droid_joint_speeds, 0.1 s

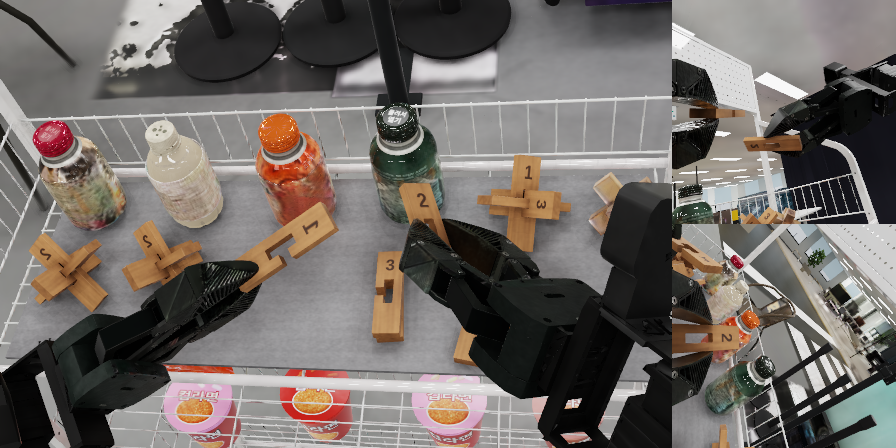R joints -7 -46 30 -106 -77 14 -2, 543 -113 169, 75 60 -26, 39 -73 -56, 24. L joints -41 35 -85 -63 -53 -8 64, 503 32 169, 42 -84 35, 38 -19 -90, 8. Camera 151 -202 733, 56 24 -79, 14 -97 -19

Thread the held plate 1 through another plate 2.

[-0.14, 0.12, -0.01, 0.24, -0.22, 0.02, 0.63, 1.00, 0.00, 0.00, 0.00, 0.00, 0.00, 0.00, 0.00, 1.00]
